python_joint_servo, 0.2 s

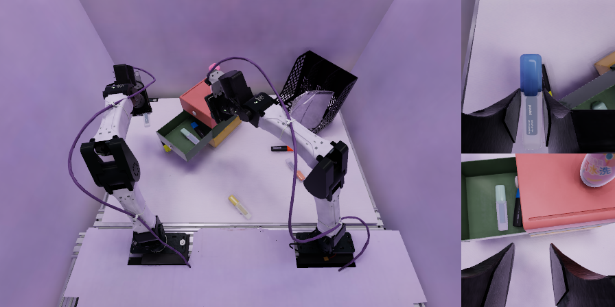R joints 43 117 119 -35 1 1, 414 86 271, 62 57 -53, 67 -74 0, 42. L joints 10 112 106 -44 -4 -5, 488 395 200, 62 18 -76, 28 -96 0, 25. Camera -127 20 854, 52 2 -85, 0 -100 -2
right.servo_j([0.751, 2.040, 2.085, -0.607, 0.012, 0.015])
right.gripper.move(0.042)
left.servo_j([0.167, 1.949, 1.847, -0.774, -0.062, -0.090])
left.gripper.move(0.025)

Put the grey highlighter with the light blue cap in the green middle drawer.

right.gripper.move(0.043)
left.servo_j([0.057, 1.678, 1.643, -0.854, -0.200, -0.260])
left.gripper.move(0.000)
